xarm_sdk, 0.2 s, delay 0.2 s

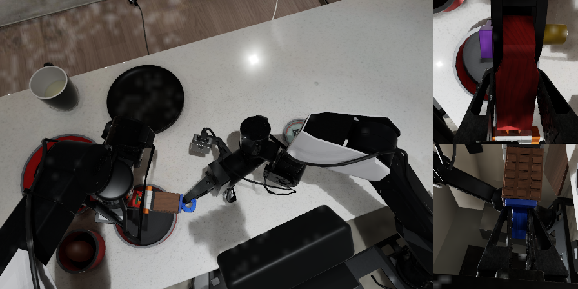R 285 67 126, -22 97 10, 0 10 -99, 12. L 342 193 138, 12 24 -96, 88 -47 0, 34. Camera 186 51 718, 29 -13 -95, -41 -91 0
right.set_servo_cartesian([284.7, 66.7, 125.9, -84.2, -1.1, 12.7])
right.set_gripper_position(101)
left.set_servo_cartesian([342.5, 192.5, 138.0, -179.8, -15.6, 62.0])
left.set_gripper_position(285)

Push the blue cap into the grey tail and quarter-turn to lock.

right.set_servo_cartesian([292.2, 65.7, 136.5, -83.4, -3.7, 10.1])
right.set_gripper_position(0)
left.set_servo_cartesian([336.8, 175.0, 132.1, -179.7, -12.6, 61.0])
left.set_gripper_position(0)
